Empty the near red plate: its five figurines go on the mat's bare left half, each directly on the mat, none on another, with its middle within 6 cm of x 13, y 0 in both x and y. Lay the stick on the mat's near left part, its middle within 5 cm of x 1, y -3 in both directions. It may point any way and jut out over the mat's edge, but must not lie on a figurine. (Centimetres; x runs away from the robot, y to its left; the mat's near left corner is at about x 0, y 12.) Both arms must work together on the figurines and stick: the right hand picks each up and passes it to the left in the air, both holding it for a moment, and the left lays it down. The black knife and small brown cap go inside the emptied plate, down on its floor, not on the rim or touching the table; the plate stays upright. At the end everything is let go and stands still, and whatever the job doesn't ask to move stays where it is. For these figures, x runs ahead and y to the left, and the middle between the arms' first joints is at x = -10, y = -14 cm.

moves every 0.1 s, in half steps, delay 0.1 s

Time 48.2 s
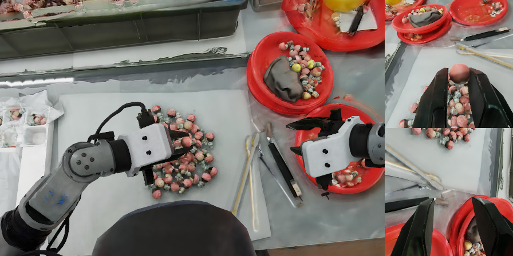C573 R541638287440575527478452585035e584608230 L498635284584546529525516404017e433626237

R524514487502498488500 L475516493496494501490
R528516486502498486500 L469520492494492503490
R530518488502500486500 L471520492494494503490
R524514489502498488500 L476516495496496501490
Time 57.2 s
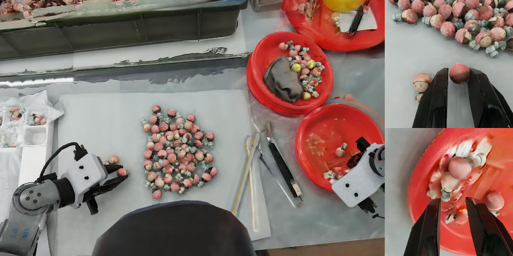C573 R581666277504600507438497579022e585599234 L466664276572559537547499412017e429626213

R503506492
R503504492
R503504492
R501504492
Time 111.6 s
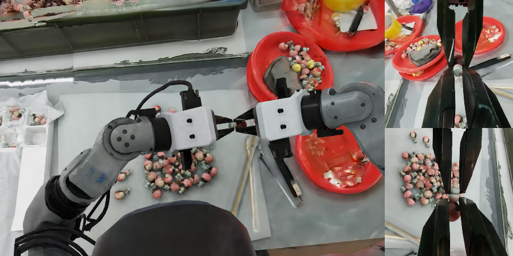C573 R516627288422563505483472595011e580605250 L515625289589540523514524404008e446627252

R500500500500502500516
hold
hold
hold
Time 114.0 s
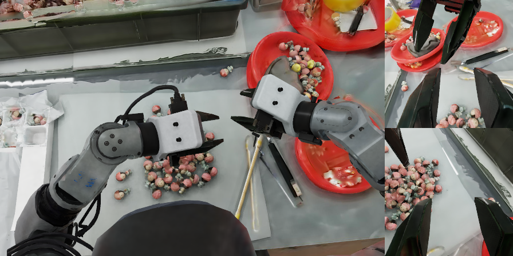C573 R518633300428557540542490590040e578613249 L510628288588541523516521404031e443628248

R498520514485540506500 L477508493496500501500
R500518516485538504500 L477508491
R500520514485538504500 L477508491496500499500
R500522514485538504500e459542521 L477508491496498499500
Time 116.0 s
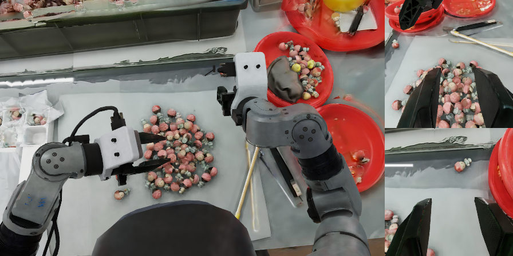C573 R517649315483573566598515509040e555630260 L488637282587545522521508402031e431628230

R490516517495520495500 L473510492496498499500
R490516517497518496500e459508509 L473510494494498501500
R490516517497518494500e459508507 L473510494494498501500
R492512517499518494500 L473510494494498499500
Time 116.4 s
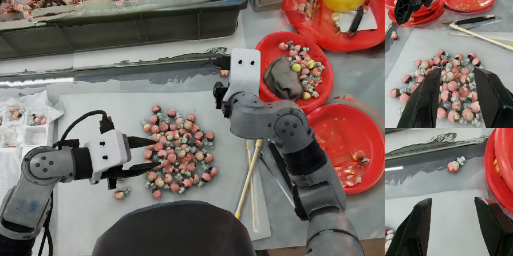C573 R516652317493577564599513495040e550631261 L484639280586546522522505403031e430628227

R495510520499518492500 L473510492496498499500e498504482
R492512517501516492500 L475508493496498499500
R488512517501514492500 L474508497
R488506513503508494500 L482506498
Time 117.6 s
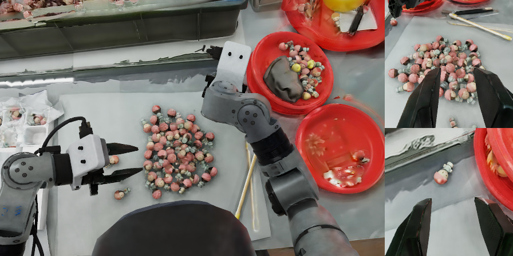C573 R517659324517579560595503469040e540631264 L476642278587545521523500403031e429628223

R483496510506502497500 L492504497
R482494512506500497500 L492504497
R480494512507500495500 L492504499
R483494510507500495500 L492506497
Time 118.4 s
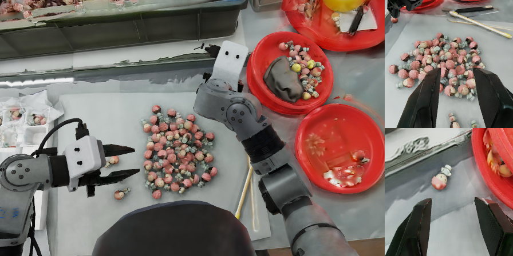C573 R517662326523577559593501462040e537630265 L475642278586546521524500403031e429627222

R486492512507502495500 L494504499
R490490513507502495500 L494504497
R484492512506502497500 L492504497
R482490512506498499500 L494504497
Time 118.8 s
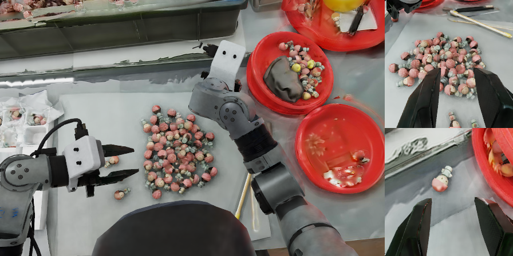C573 R517663327527577558591499459040e534630265 L475643278586546521524499403031e429627221

R481488510506496499500 L494504499
R481484508506494499500 L496504499
R483484506508494499500 L496504497
R483484506508494499500 L498502498
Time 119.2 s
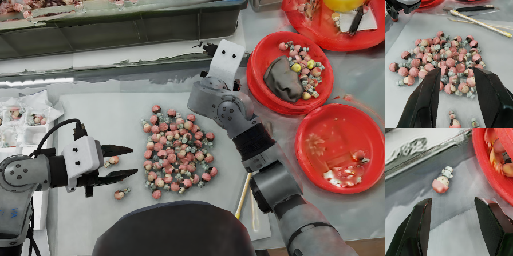C573 R517664327528577557591499458040e533630265 L474643278586546522525499403031e429627221

R483484508508494499500 L498502498
R483484506506494499500
R483486506506494499500 L496502497
R483486506506494497500 L496502497
R483486506506494499500 L498502500
R483486506506494497500 L498504498
R483484506506494499500 L498504498
R483486506506494499500 L498502498
R481484506506494499500
R481484506506494499500 L498502498
R481486506506494499500 L498504498
R481484506506494499500 L498504498
R481484506506494499500
R481484506506494499500
R481484506506494499500
R481486506506494499500
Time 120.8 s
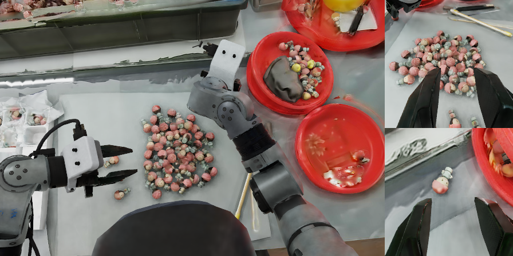C573 R517664327528577558591499458040e533630265 L474643278586546522525499403031e429627221

R485488506506494499500
R491490505
R492492503
R494492503
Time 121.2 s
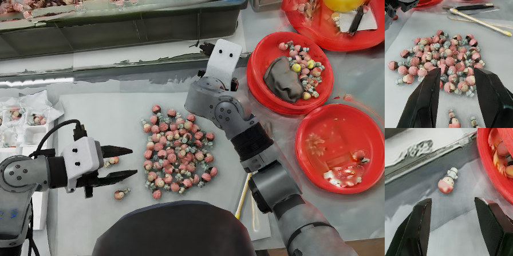C573 R516663327527576559591499459040e533630265 L474643277586546521525499403031e429627221

R496494503
R496494503
R496494503
R495498505502500498491
R493500507502500498491
R495504509502502498494
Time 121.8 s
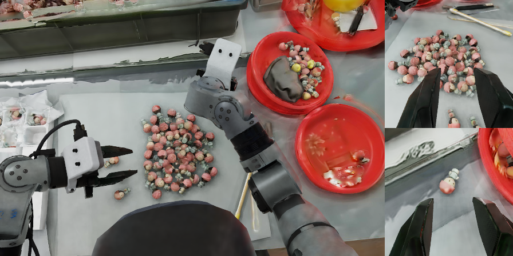C573 R516663328527576559591499459034e533629266 L474643277586546521525499403031e429627221

R494508511
R494506511
R496508512
R497506510
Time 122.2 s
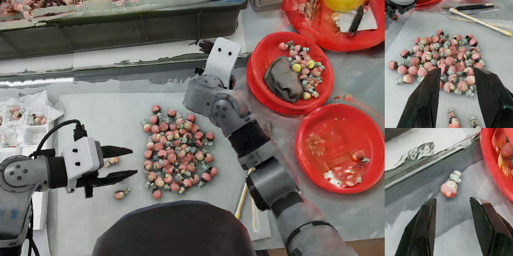C573 R516664329528576559591499458031e532628266 L474643277586546521525499403031e429627221

R499506510
R499504510
R499502510
R499502510
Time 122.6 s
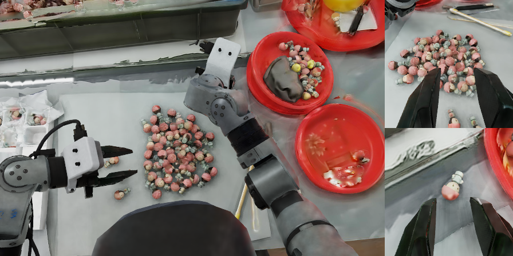C573 R516666330528576559591499458031e531628267 L474643277586546521525499403031e429627221

R499502510
R501502510
R501500510
R499498508
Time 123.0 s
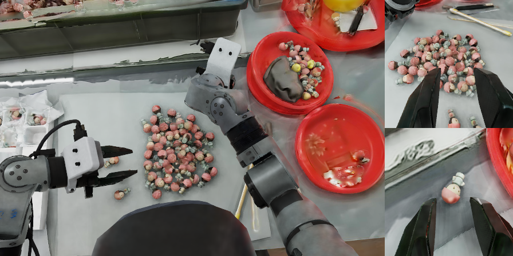C573 R516668331528576559591499458031e531627267 L474643277586546521525499403031e429627221

R499498508
R499498510
R499500510
R501500510
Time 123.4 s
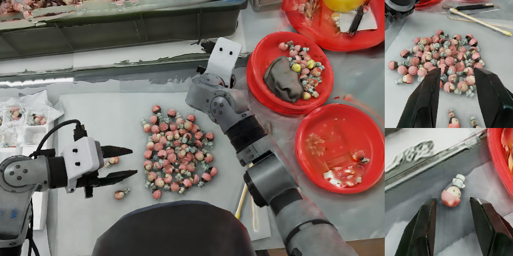C573 R516669332528576559591499458031e531627268 L474643277586546521525499403031e429627221

R501500510
R501502508
R501504506
R499504504
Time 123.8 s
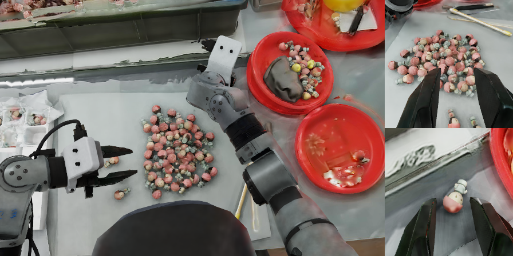C573 R517669333528575560591500458031e530626268 L474643277586546521525499403031e429627221

R500504502
R500504500
R500504498
R498504498
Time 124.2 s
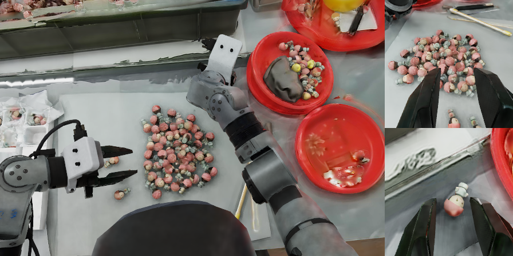C573 R517669334528575560591500457031e530625269 L474643277586546521525499403031e429627221

R498504498
R498504498
R498504498
R500504498
R498504498
R498504498
R500504498
R500504498
R498504498
R500504498
R500504498
R498504498498506500500
R499504496498514500500
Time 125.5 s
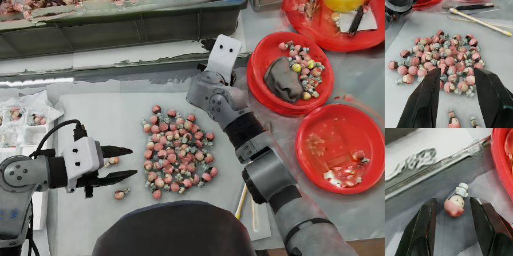C573 R517669334529575560591500458031e530625269 L474643277586546521525499403031e429627221

R499504494498520500500
R499502494500520500500
R501502494500512500500
R501502496500506500500
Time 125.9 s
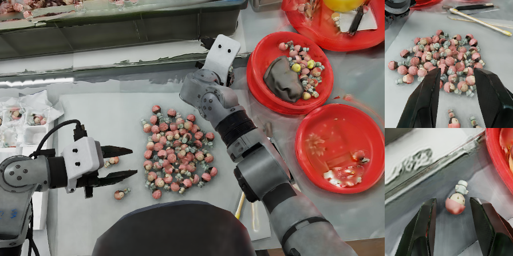C573 R516669334534575557586500449031e527623269 L474643277586546521525499403031e429627221

hold
hold
R500502498498500500469
R500502498498500500469
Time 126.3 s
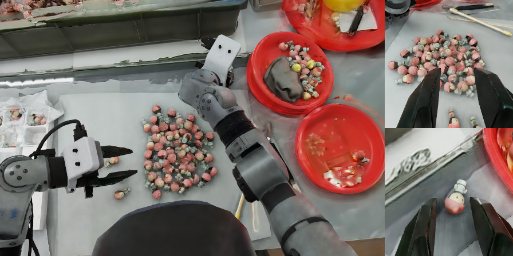C573 R517669333536574557585499447024e526623269 L474643277586546521525499403031e429627221

R496502499498498500482
R496502499500498500484
R496502499500498500484
R496502499500498502484
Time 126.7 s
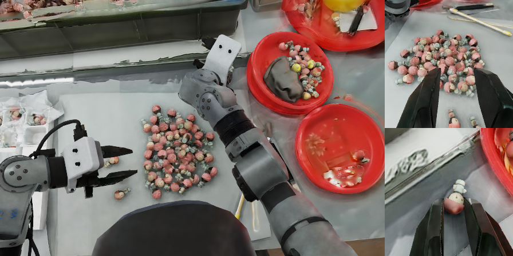C573 R517669333536574556585499447017e526623269 L474643277586546521525499403031e429627221

R493494491 L502498500
R490484485 L504498503
R490480485 L504498503
R489474489502492500490 L508496503
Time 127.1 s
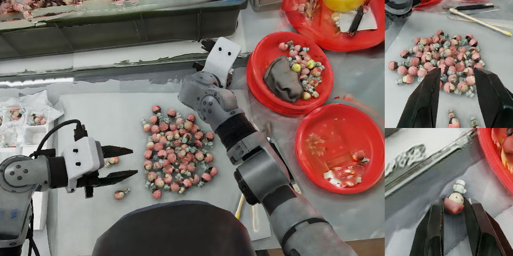C573 R517668331536575555585498447017e527625268 L474643278586547521525499403031e429627221

R490470487504486501490 L510494503502502500500
R488466482504482499490 L514494504
R487468488504486501490 L510496503
R489470489504478499490 L514494504502502500500
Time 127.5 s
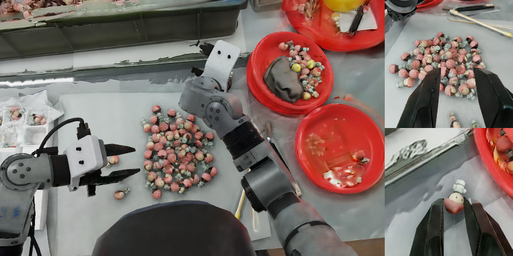C573 R516665328533575558588498453017e531629266 L476642278586547521524500403031e429627222

R496476483504468499490 L518492504504502499500
R497474479506460499490 L524490505
R491470479506456499490 L524492505504502499500
R488470480506456499490e530514484 L524490505
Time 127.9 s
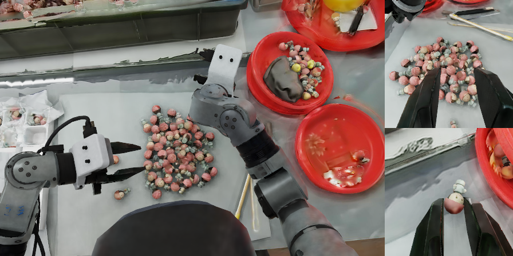C573 R517662325524574563595497468017e536632263 L478641279586546521523502403031e430628224

R491472479506456499490e530512484 L524492505504502499500
R495472479506458501490 L522492505
R499472480506458501490 L524490505504502499500
R495474477506458501490 L522490505504502501500
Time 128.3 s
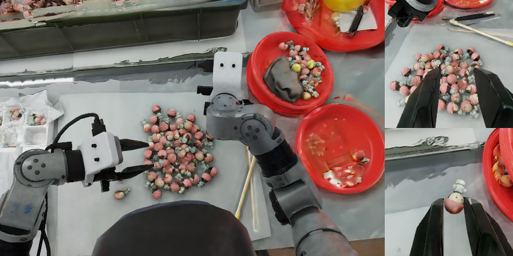C573 R516658321508571569600495493017e543634261 L482640280586545522522504403031e430628226

R493474475506458501490 L524490505504502501500
R495474475506458501490 L524492505504502501500
R495476473506456501490 L524492505504502499500
R497476473506458501490 L524492505504502499500
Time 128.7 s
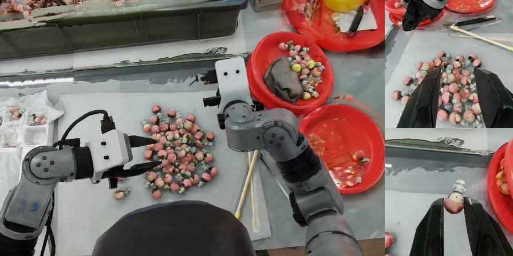C573 R516655317491569572598494518017e551633259 L486638281587545522521507402031e431629228

R497476473508458501490 L524490505504502499500
R497474475508458501490 L524490505504504501500
R501474476508458499490 L522492505504502501500
R501474478510458499490 L521492507504502501500
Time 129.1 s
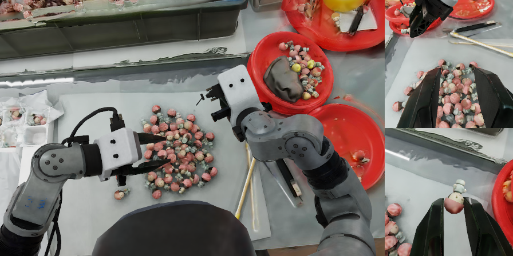C573 R515651312472567569590493543017e560629258 L489636281587544522519510402031e432629231

R503476478510460499490 L524492505504502499500
R501474480512460500490 L523490507506502499500
R499472478512458500490 L524492505
R501472478512458500490 L521490507504502501500
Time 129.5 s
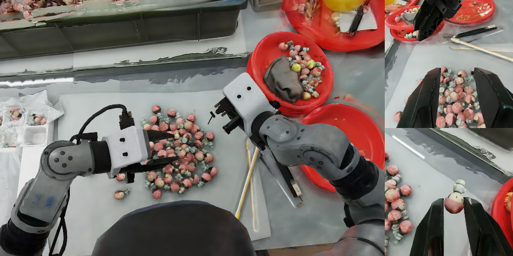C573 R516648307457565562576489564017e569623255 L493635282588543522519512402031e434630233

R501470480514458500490 L524490505504504501500
R500470482514458498490 L524492505504502501500
R500468482516458498490 L524492505504502501500
R500470482516458498490 L522492505506502501500
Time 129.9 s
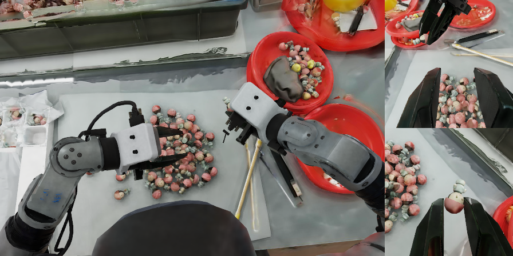C573 R516645303443563553557485581017e576615251 L497633283588542522517514403031e435630236

R500470482516456498490 L521490507506502501500
R500466484519456496490 L523490507506502501500
R506466487519458496490 L523490507
R505474495514472498490 L516494504
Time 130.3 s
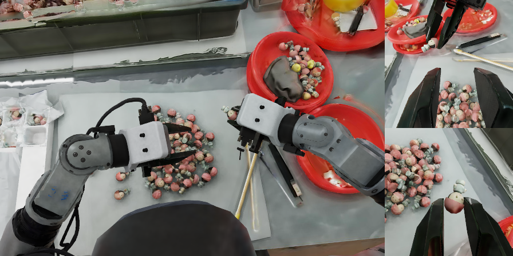C573 R516642298431561539533478592017e580609248 L500632284588542522516517403031e437630239

R506476497514474498490 L514494504502502500500
R507476495515474496490 L516494504504502499500
R509478495513476496490 L516492504
R507478495513476496490 L515494506504502499500
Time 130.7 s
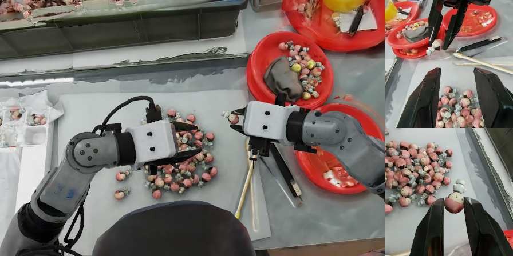C573 R516640295426560530516472595017e581607247 L503631285588542522515519403031e438630241

R507480495513476496490 L515492506
R509480495513476496490e501500496 L515492506
R508482497510482497490e500504498 L511494506504500501500
R508482499508484497490 L509496505
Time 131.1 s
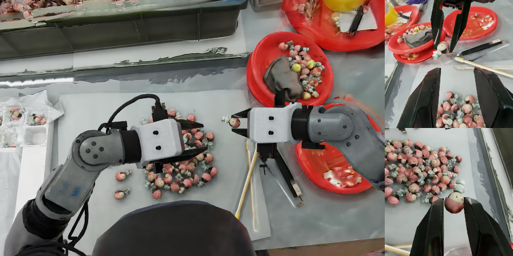C573 R516638293423560521500468595017e581606247 L505630285589541522514520403031e439630243

R508484499508484497490 L510496503
R506484499508484497490 L512494504504502501500
R506484499508486497490 L512494504
R506484499508488497490 L512492504
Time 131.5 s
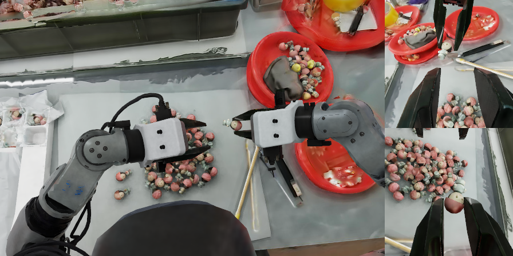C573 R517636291422561514490465593017e581606247 L506630286588541522514521403031e440630244

R508486501508492497490 L508494503
R506486503508492499490 L508496503
R506484503508490499490 L508496503
R506486503508488497490 L510494503502502500500
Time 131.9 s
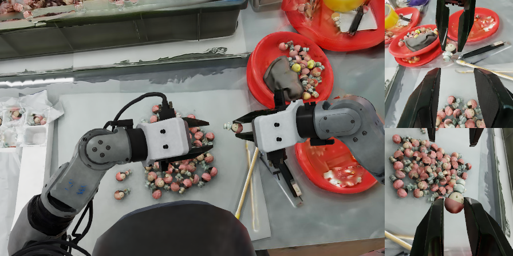C573 R517635290422562510482463591017e581606247 L507629286589541522514522403031e441630245

R506486501506488497490 L509494505
R506488499506490497490 L509494505
R506488499506490499490 L510494503504500499500
R506488501506492499490 L508496503
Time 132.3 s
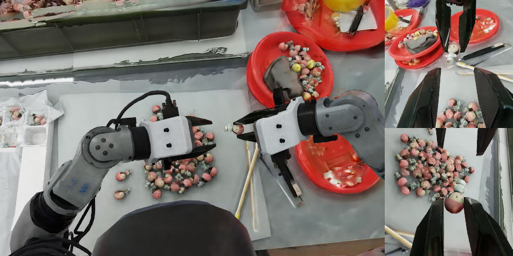C573 R518634288423563506475461588017e580606248 L508629286589541522513522403031e441629246

R506486503506492499490 L508496503
R506486501506490499490 L508494501
R506488503506492499490 L508494501
R505490505504496499490 L508494503
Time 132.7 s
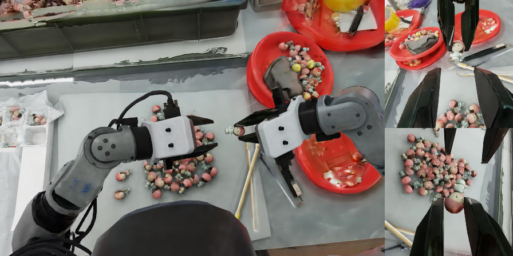C573 R518633287423564502468459586017e580606248 L509629287589540522514523404031e442630246

R503492504 L506496503
R503492506 L504496503
R503492506 L502496502
R503492506 L504496503
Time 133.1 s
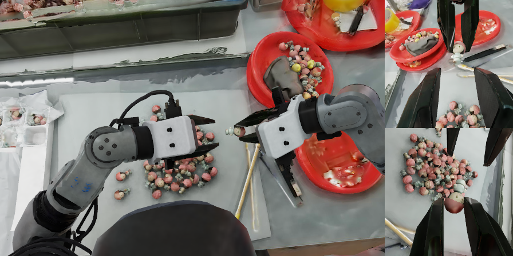C573 R518633287424564501466459585017e580605249 L509629287589540522514523404031e442629246

R503492506 L504496503
R503492506 L504496503
R503492506 L504496503
R503494504 L504496503
R502498502
hold
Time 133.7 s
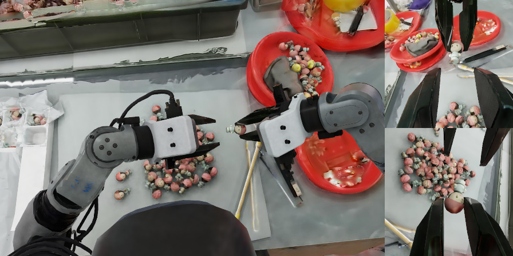C573 R518632288423564502467458584017e580605249 L509628287589540522514524404031e442629246

hold
hold
hold
hold
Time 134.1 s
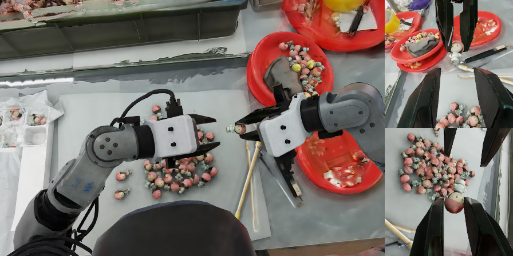C573 R518632288423564502467458585017e580605249 L510628287589540522514524404031e443629247

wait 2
L504502501500502500495
L508506503500502500495
L512506504
L514506502
L514504504
